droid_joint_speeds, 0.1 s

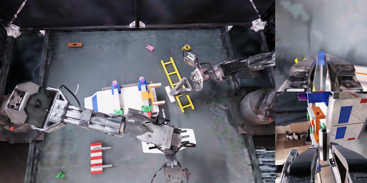R joints -38 1 63 -62 -66 113, 43 -110 136, -30 93 -20, 6 -19 -98, 17. L joints -14 37 -37 4 80 68, -121 -84 142, 4 -18 -98, -11 98 -18, 12. Camera -188 29 822, 34 -2 -94, -3 -100 1

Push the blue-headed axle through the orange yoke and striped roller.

[0.11, 0.02, -0.04, 0.18, 0.08, -0.02, 0.79, 0.00, 0.00, 0.00, 0.00, 0.00, 0.00, 1.00]
